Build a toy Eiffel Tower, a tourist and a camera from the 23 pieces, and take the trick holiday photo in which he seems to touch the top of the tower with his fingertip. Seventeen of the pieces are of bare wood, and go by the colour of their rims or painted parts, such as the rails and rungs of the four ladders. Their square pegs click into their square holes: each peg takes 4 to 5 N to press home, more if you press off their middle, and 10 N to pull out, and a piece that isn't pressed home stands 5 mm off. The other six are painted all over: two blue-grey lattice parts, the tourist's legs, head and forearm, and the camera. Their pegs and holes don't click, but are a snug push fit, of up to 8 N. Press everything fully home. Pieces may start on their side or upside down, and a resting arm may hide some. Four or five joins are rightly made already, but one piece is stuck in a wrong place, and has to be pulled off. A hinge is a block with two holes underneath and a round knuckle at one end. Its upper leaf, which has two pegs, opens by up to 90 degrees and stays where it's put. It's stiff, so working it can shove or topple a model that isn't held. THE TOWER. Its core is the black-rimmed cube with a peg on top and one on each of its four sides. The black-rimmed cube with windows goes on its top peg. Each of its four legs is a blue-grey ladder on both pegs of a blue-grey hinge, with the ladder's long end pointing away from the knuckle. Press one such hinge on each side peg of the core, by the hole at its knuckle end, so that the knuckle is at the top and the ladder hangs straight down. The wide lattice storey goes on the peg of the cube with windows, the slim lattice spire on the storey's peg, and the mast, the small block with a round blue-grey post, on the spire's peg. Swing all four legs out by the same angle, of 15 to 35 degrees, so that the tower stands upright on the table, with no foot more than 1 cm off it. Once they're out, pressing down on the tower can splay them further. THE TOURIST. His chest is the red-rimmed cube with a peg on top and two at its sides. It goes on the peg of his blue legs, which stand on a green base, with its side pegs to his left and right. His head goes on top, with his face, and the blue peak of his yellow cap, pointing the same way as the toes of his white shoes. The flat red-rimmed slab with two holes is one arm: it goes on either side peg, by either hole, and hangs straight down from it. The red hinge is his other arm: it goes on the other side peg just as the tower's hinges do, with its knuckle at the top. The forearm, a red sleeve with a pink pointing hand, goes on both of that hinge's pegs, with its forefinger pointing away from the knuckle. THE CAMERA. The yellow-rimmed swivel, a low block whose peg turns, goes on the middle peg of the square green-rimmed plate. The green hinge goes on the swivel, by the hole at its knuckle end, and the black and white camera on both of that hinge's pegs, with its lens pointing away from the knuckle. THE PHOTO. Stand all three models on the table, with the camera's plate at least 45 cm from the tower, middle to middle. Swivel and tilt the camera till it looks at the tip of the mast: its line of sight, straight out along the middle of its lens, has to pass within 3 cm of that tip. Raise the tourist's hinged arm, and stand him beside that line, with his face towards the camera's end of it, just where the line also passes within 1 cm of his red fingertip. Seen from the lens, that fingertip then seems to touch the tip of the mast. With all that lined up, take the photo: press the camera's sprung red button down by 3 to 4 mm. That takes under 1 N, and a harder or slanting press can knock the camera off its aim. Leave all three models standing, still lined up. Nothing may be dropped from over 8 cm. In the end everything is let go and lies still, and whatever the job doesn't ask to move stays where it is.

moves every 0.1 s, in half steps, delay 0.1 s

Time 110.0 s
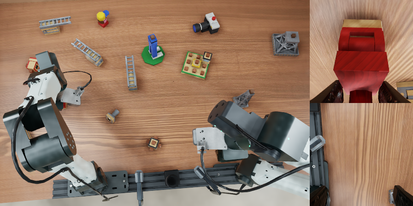C572 R542672275478596514493484598068 L401711315452588497510502401031

L502504489495504503490
L502504489495504503490
L502504489495504503490
L502504489495504503490
L502504489495504503490
L502504489
L502504489
L502504489
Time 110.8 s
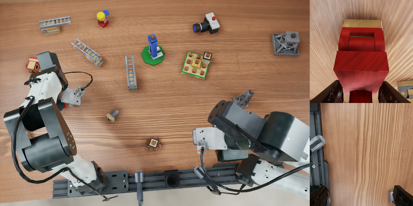C572 R542672275478596514493484598068 L401711316451587497509502400031

L501504487497500502538
L502502489497500502538
L500500490498500501522
L498496497
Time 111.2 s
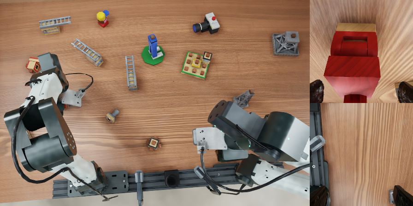C572 R542672275478596514493484598068 L402712314451587496509500400067

L498496497
L498494497
L505470511505500504500
L511444526509498503500
L522422528512498504500
L527404535519498506500
